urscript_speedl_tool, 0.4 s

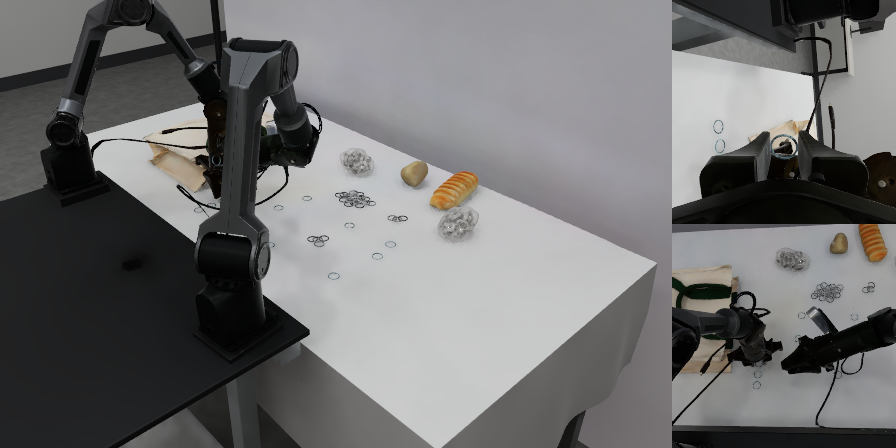R -237 562 1172, -78 37 50, -20 -91 36, 21. L -261 711 1294, -6 100 5, -84 -8 54, 26. Camera 727, 0 52 85, 100 0 0

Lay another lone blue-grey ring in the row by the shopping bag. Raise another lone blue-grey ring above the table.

speedl(in_tool([0.000, 0.000, 0.000, 0.00, 0.00, 0.00]), a=5) # right
rq_move(214) # right
speedl(in_tool([0.002, 0.003, -0.037, 0.03, 0.04, -0.06]), a=5) # left
rq_move(175) # left
